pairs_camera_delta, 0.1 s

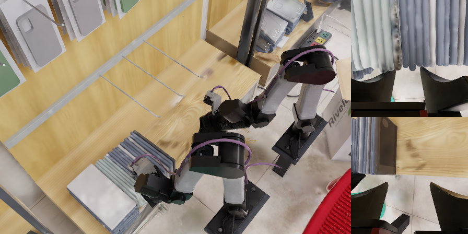R 99 65 1325, -78 13 61, 54 -35 77, 87. L -80 256 1259, -45 0 89, 68 -64 34, 50. Camera 1274, 0 -54 -84

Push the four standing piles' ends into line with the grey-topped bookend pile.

R: position x=+0 y=+0 z=+0 rotation rx=+0.1 ry=+0.1 rz=+0.0 grip=+1 | L: position x=-13 y=-1 z=+1 rotation rx=+0.2 ry=-0.6 rz=+0.0 grip=+1
